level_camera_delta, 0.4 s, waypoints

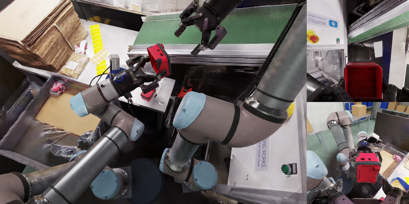R 89 355 372, -62 72 -33, -46 0 89, 88. L 15 421 355, 88 -14 46, -46 1 89, 75. Camera 998, -2 90 44, 100 2 0

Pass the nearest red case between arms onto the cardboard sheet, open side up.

R507498500499500502500 L500500500500500500460
